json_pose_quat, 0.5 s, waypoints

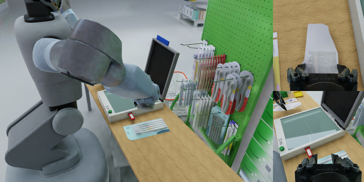R 360 -204 620, 33 61 -72, 88 -47 0, 37. L 342 340 487, 30 -3 -95, -14 -99 -1, 84. Camera -36 -909 1229, 38 75 -54, 89 -45 0
{"right": {"position": [0.360, -0.204, 0.620], "rotation": [0.193, -0.797, -0.475, -0.320], "gripper": 0.037}, "left": {"position": [0.342, 0.340, 0.487], "rotation": [0.006, 0.986, -0.071, 0.151], "gripper": 0.084}}

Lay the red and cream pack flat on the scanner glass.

{"right": {"rotation": [0.194, -0.797, -0.475, -0.319], "gripper": 0.038}, "left": {"position": [0.332, 0.240, 0.553], "rotation": [0.052, 0.927, -0.341, 0.147], "gripper": 0.043}}
